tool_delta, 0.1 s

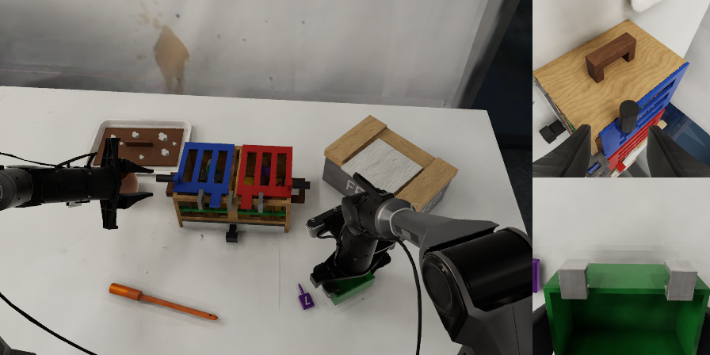R 152 778 396, 1 100 -1, 88 0 47, 84. L -234 684 552, 65 58 49, 5 -68 73, 38. Camera 821, 0 77 64, 100 0 0

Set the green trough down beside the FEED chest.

R519513496501501525460 L500500500500500500501
